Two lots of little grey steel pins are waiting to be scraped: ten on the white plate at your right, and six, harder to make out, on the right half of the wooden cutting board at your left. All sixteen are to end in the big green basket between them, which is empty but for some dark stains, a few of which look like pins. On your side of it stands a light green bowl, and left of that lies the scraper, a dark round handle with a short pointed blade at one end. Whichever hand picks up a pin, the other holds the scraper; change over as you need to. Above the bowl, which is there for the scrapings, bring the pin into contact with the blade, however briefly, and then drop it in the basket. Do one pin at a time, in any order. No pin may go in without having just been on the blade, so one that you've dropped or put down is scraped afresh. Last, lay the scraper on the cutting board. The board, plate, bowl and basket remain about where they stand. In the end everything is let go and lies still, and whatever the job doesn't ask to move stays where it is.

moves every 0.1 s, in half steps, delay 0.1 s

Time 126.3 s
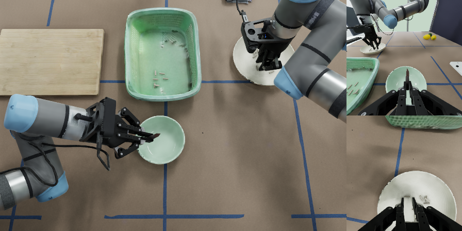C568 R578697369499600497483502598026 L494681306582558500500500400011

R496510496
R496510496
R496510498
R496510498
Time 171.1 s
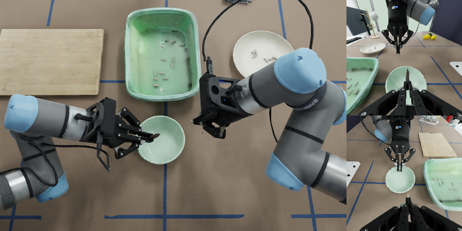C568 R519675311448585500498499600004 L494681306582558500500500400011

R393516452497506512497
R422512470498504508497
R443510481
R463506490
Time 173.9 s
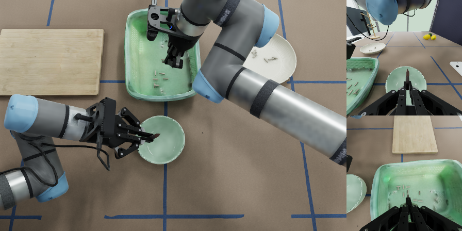C568 R504683365475597500500500600004 L494681306582558500500500400011

R500520542499500490497
R501510524
R503502514
R503500510
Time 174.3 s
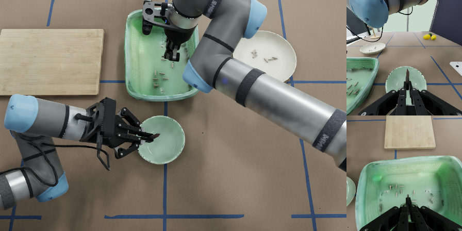C568 R504685369479598500500501600004 L494681306582558500500500400011

R502498508
R502498506
R502498506
R502498504
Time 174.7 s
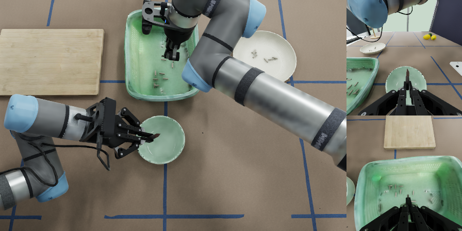C568 R504685370479598500500500600004 L494681306582558500500500400011

R502498504
R502498504
R502498504
R502498504
R502498504
R502498504
R502498504
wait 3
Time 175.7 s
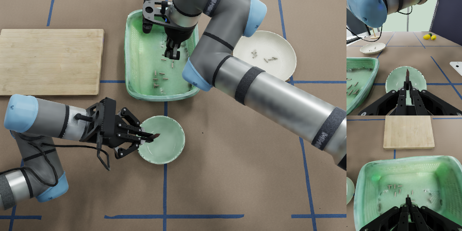C568 R504685370479598500500500600004 L494681306582558500500500400011

hold
hold
R500500498500500500523
R500500498500500500523
R506488498498508500523
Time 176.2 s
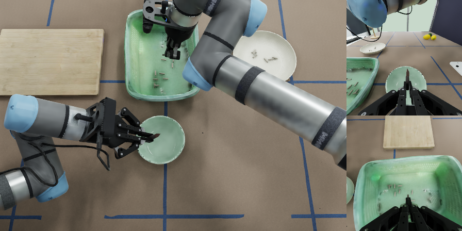C568 R505685371479598500500500600004 L494681306582558500500500400011

R514476499496516498523
R536448500494534496513
R556424503490552493500
R582410503485578491500
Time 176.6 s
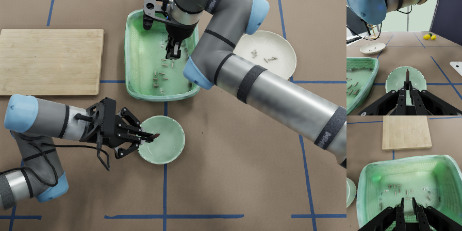C568 R506682370480598500506501600027 L494681306582558500500500400011

R604402502481598489500
R626420503479620487500
R640440504479634485500
R652466504481646483500
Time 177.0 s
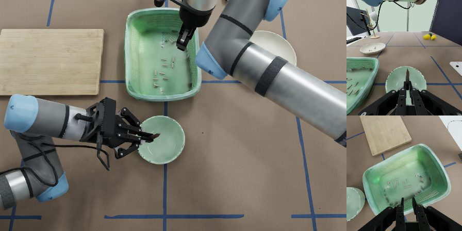C568 R519670371485599500549508587027 L494681306582558500500500400011

R659484505483652483500
R663496505485656481500
R665502505487660481500
R667516505489662483500
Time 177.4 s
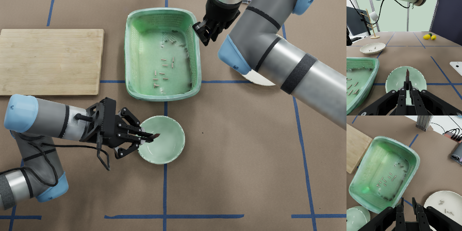C568 R538668372492600500591507540027 L494681306582558500500500400011

R667528507493662484500
R669552507495662488500
R669574507497662490500
R661598505498656492500
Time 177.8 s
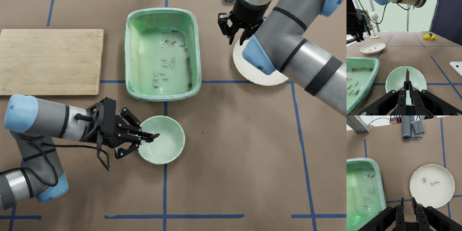C568 R555671373498600500598502482027 L494681306582558500500500400011

R653614506500650496500
R630618505500626496500
R608614504500604498500
R576592502500572498500
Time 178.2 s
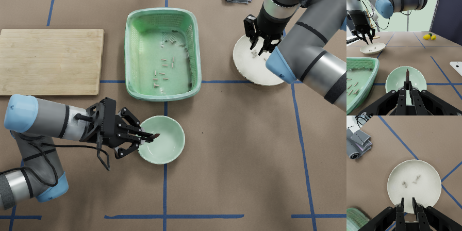C568 R574685374500600500566500425027 L494681306582558500500500400011

R550572499500546500500
R530548498500526500500
R516532495500512500500
R508520496
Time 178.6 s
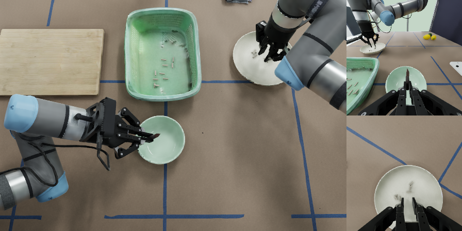C568 R580693375500600500551500414027 L494681306582558500500500400011

R504512496
R502508496
R502506494
R500506494
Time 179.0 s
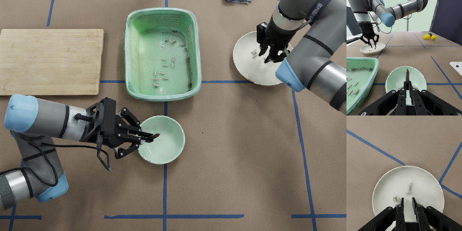C568 R580694375500600500550500413027 L494681306582558500500500400011

R500504496
R500504496
R500502496
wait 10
R502502502
R504506504
R506512504500502500500
R508516506
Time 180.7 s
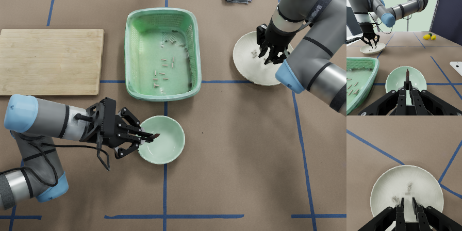C568 R581695374501600500550500413027 L494681306582558500500500400011

R508520506
R506520506
R504518506
R502516504
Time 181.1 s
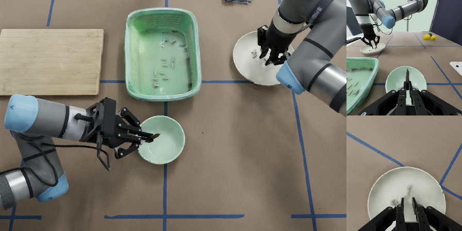C568 R582697374501600500549499413027 L494681306582558500500500400011

R500512504
R498508502
R498504502500502500474
R498502502500502500474
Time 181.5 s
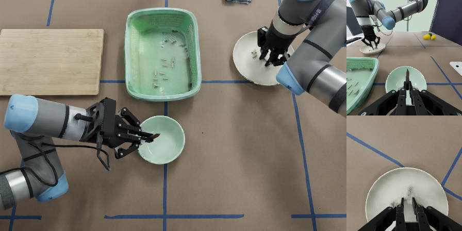C568 R582698374501600500549499413027 L494681306582558500500500400011

R498500502500502500474
hold
R498500502500500500484
R498500502500500500484
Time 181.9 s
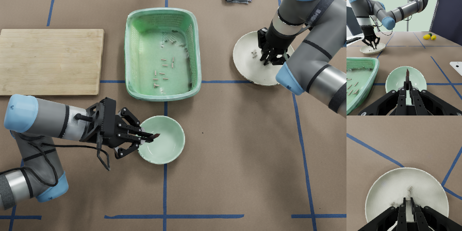C568 R582699375501600500548499412016 L494681306582558500500500400011

R498490500500498500484
R498480500
R489458489500484502490
R483440479500470504490
R470422458500440508490
R457412438503414512490
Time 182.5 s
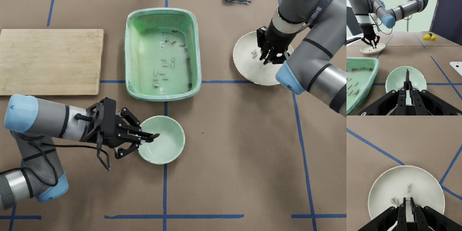C568 R580694373500600500555500417016 L494681306582558500500500400011

R441408417505386516490
R430408402507368520490
R420412390511354521490
R413414383513346521490
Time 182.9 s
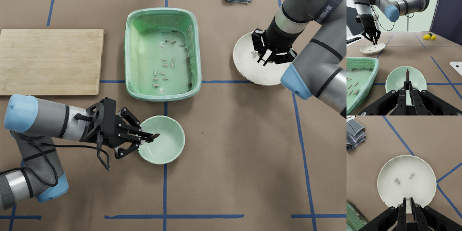C568 R573683363493600500587506451016 L494681306582558500500500400011

R403424377519346523490
R393432374524346527490
R375452369530350530490
R360466366532354536490
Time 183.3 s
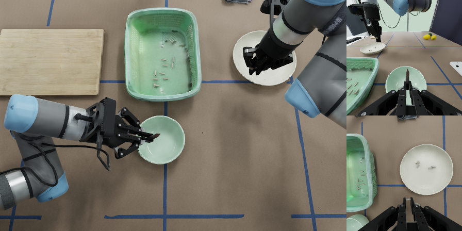C568 R561674349483599500598517514016 L494681306582558500500500400011

R344482360538360538490
R334492359542362542490
R328500355548366543490
R324504356555370545490
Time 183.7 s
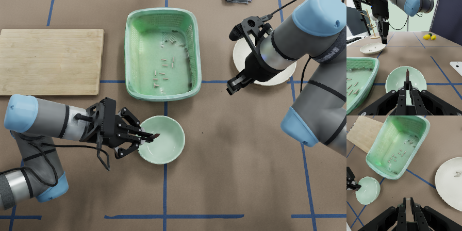C568 R542673332467594500569524568016 L494681306582558500500500400011

R324506360556378543490
R326508363558386541490
R337510381552406535490
R348514396546424528490
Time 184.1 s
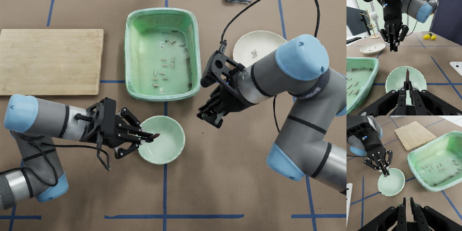C568 R521674316451587500523513596016 L494681306582558500500500400011

R372512423531450520490
R391512446521468513490
R420510466512482507490
R441506481506492504490
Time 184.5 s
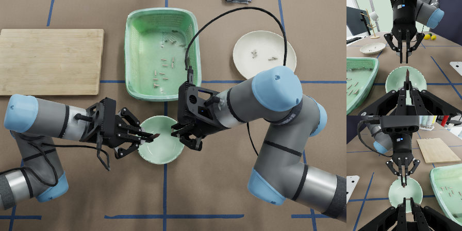C568 R506675307444583500502501600016 L494681306582558500500500400011

R461504490
R474502495
R484500497
R490500499
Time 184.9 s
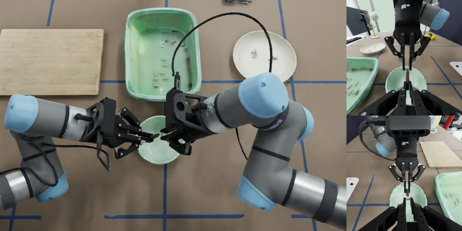C568 R502676305443582500501500600016 L494681306582558500500500400011

R496500500
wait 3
R502498504
R508496506
R516490527
R525482547500500496490
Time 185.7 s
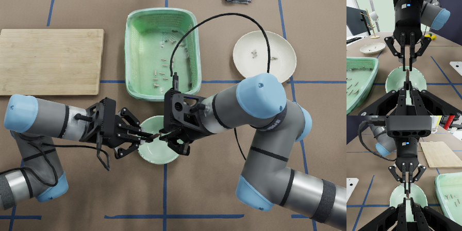C568 R502676305443582500501500600016 L494681306582558500500500400011

R531472590500500492490
R533464624501500488490
R529462659501500482490
R526462683501500478490
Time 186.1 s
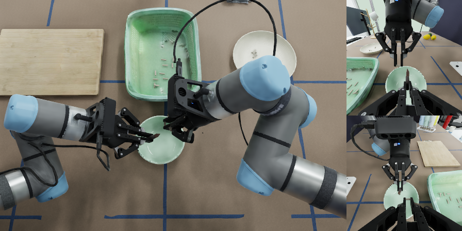C568 R505673314445584500501500600016 L494681306582558500500500400011

R523482693500500472490
R521500695500500468490
R518534687500500464490
R518560679500500460490
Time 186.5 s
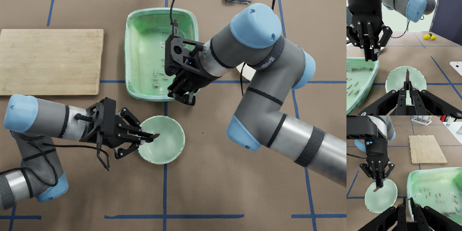C568 R507671339456590500500500600016 L494681306582558500500500400011

R517574663500500460490
R516580647500500460490
R515568617500500468490
R513554591501500474490
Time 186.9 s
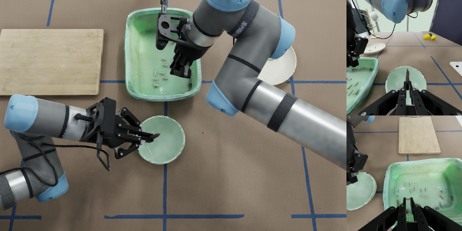C568 R509679356470595500500500600016 L494681306582558500500500400011

R509534562499500482490
R508520540499500490490
R505510524
R505504514
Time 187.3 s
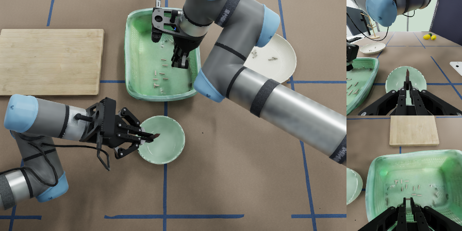C568 R510685364478598500500500600016 L494681306582558500500500400011

R502500508
R502498506
R500496504
R502496504
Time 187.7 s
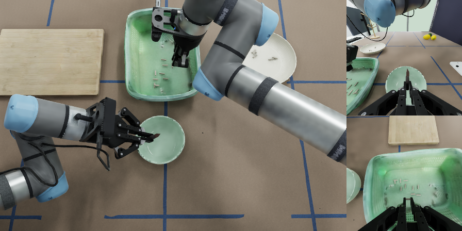C568 R510685365479598500500501600016 L494681306582558500500500400011

R502496504
R502496504
R502496504
R502496504
R502498504
R502498504
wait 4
R500502500500500500514
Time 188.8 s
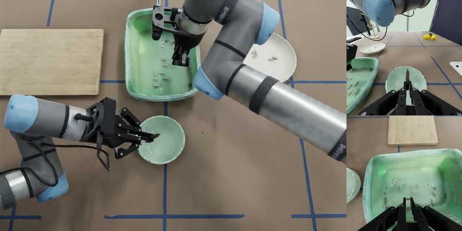C568 R510685365479598500500500600016 L494681306582558500500500400011

R500500500500500500510
R508488500498508498510
R514474501496518498510
R536444504492540494507
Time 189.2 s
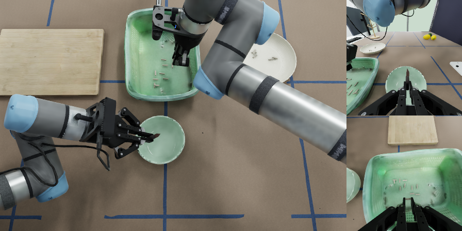C568 R510684365479598500501500600023 L494681306582558500500500400011

R556422507488562493500
R585408509483590489500
R605402512479614487500
R625422515479634485500
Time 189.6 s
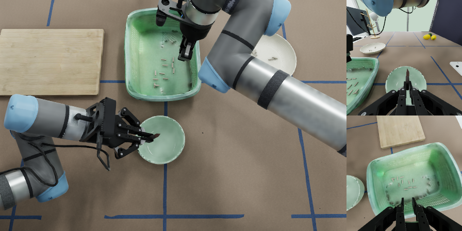C568 R518675366482598500529505595026 L494681306582558500500500400011

R637442516477650485500
R645466516479660485500
R651484518481666483500
R653496518485670483500
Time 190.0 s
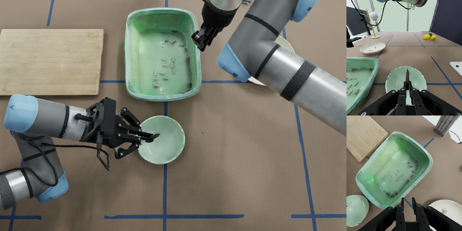C568 R532669368488599500575509566026 L494681306582558500500500400011

R655504519487670483500
R655516519491672482491
R657528519493672484491
R657552519495672486491
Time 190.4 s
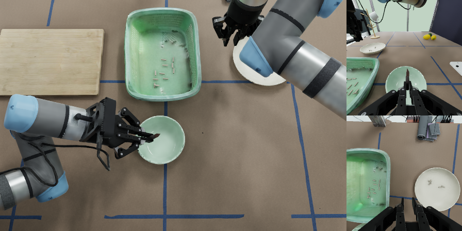C568 R552669371496600500600504492026 L494681306582558500500500400011

R657572519497674488490
R651596518500666492500
R645614518502660494500
R623616515502636496500
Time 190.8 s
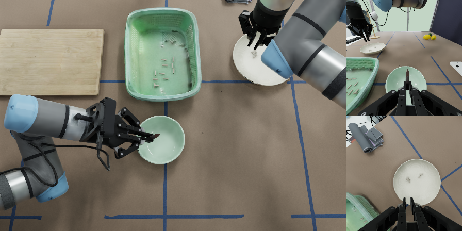C568 R570678374501600500570499429016 L494681306582558500500500400011

R603612512502614496500
R573592508502580498500
R548574503500552498500
R528550500500528500500
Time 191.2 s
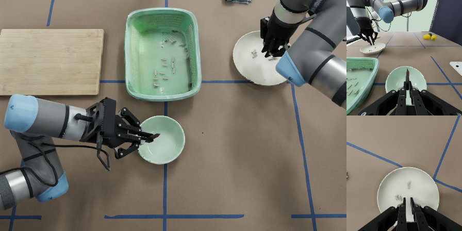C568 R581689375502600500536499407016 L494681306582558500500500400011

R514532497500514500500
R506520496500506500500
R502512496
R500508496
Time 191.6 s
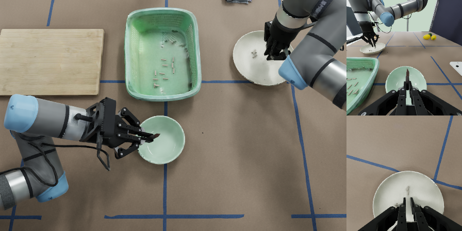C568 R584693376502600500527500404016 L494681306582558500500500400011

R500506496
R500506496
R500504498
hold
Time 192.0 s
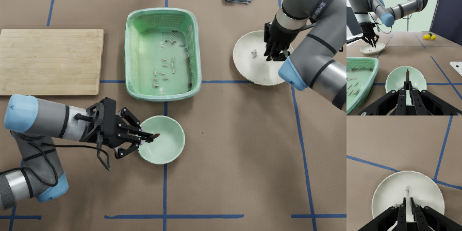C568 R584694375502600500527500404016 L494681306582558500500500400011

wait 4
R500500500
R502502500
R506508502
R508514504
R510520503500498500500
R510522503
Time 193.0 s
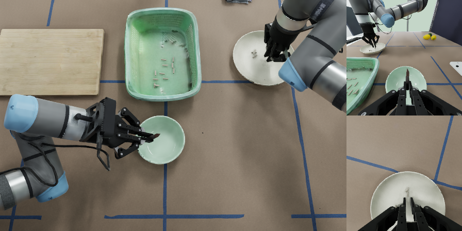C568 R584695375502600500527500404016 L494681306582558500500500400011

R506520502
R502516502
R500510502
R498506502
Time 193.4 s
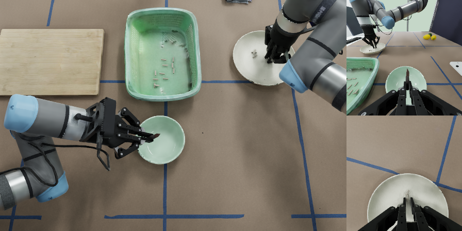C568 R586698376502600500527499404016 L494681306582558500500500400011

R498504502500498500484
R498502500500498500484
R498500500500500500484
hold
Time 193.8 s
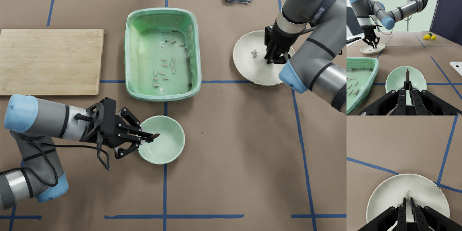C568 R586699376502600500528499404005 L494681306582558500500500400011

R498498500500500500495
hold
hold
hold
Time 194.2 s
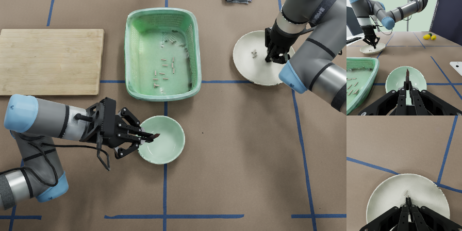C568 R586698376502600500528499404004 L494681306582558500500500400011

R498488500
R498478500500498500496
R489458489500482502496
R485440479500468504496
R472424458500436508496
R457414438501410512497
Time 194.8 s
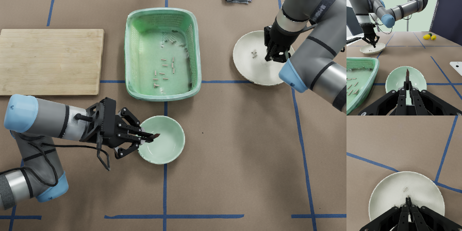C568 R584694374501600500534499406004 L494681306582558500500500400011

R443412419503382516497
R433412404505362518497
R424416392509348520497
R417418384513340519497
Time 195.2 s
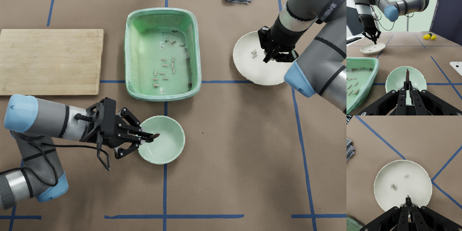C568 R576683364494600500576504436004 L494681306582558500500500400011

R407426381517338523497
R397434378521338525496
R379452371528342529497
R362466365532344534497
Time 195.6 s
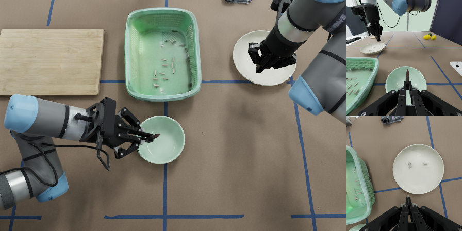C568 R565674350485599500599515498004 L494681306582558500500500400011

R346484360538348538497
R334496355544350542497
R326504351550354543497
R319508350557356545497
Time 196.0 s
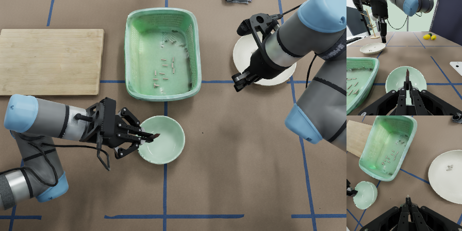C568 R546673334468595500576525560004 L494681306582558500500500400011

R320512354560364543497
R320512358562372543497
R331514373558394537497
R340518389550412531497
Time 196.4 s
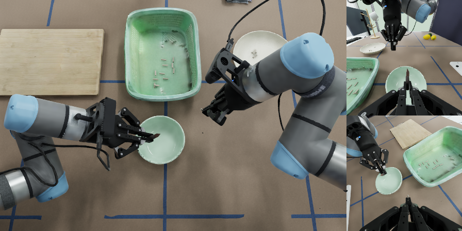C568 R524674317451587500527515595004 L494681306582558500500500400011

R363516417537440522497
R385516440525462515497
R414512463515478509496
R437508477508490504497
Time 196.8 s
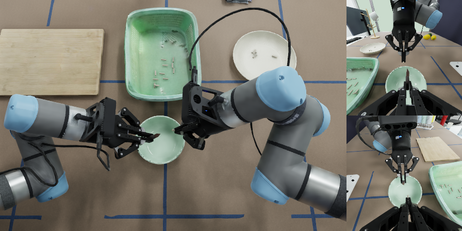C568 R510676307444583500504502600004 L494681306582558500500500400011

R459506488504494502496
R474504493
R486502497
R492502498
